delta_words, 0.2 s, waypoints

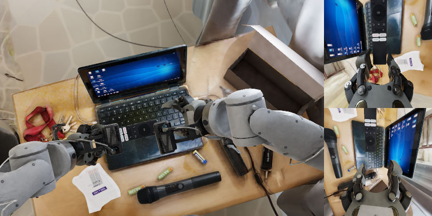R 27 885 201, -59 79 17, -25 -38 89, 66. L -153 936 153, 45 81 39, 20 33 -92, 41. Camera 1104, 0 97 25, 100 0 0

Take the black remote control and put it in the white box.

R left 10 down 12 near 1 tipnear 1 close 1 L right 13 up 9 away 7 tipaway 1 ccw 2 close 41
